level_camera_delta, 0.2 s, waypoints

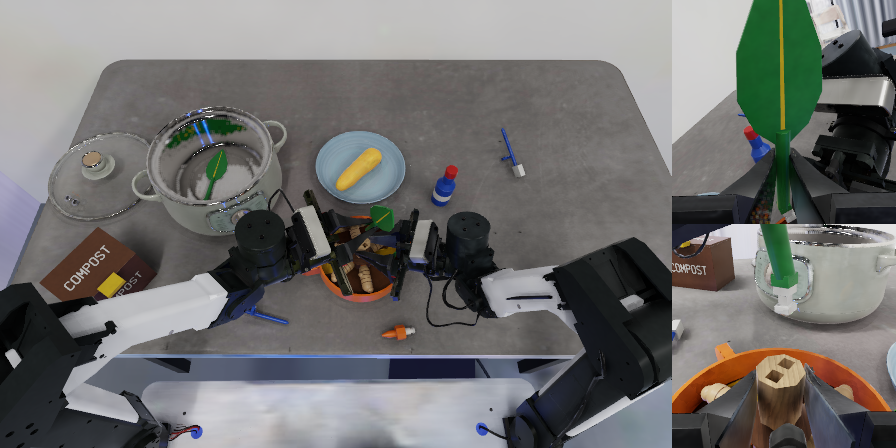R 46 644 302, -93 23 29, 30 1 95, 27. L 55 546 291, 90 11 42, 37 33 -87, 8. Camera 739, 0 88 47, 100 0 0

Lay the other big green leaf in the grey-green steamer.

R500500500500500500473 L492491506497498501492
